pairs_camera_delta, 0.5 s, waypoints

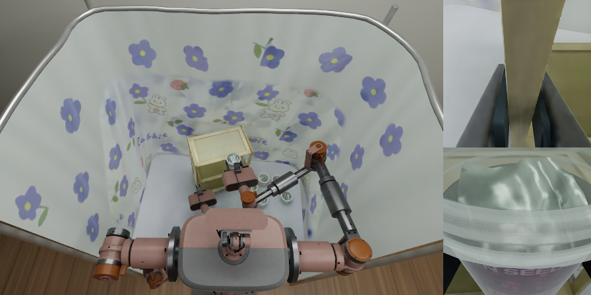R 56 71 1240, -21 -60 77, 97 -19 12, 56. L -138 233 1510, -26 -48 84, 96 -24 16, 10. Camera 1549, 1 -52 -86

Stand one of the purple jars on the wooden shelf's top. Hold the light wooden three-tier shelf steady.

R: position x=-113 y=-76 z=+20 rotation rx=+0.4 ry=-3.1 rz=-4.0 grip=-6 | L: position x=+1 y=-1 z=+0 rotation rx=+0.2 ry=+0.5 rz=+0.0 grip=-7
